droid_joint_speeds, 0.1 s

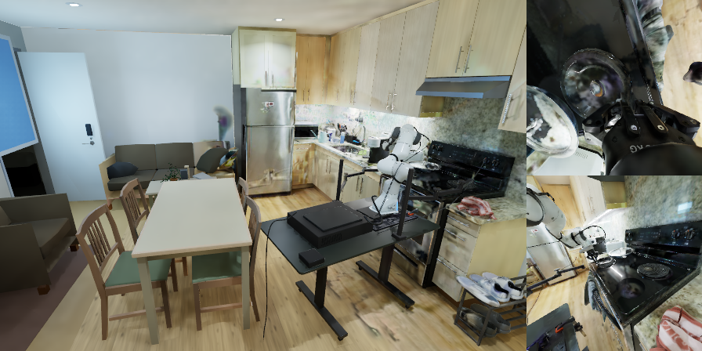R joints 21 36 23 -91 -32 124 4, 578 411 107, 18 -13 -98, -78 59 -22, 16. Camera -1745 -1291 899, 42 85 -32, 90 -44 0

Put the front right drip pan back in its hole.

[0.00, 0.00, 0.00, 0.00, 0.00, 0.00, 0.00, 0.67]
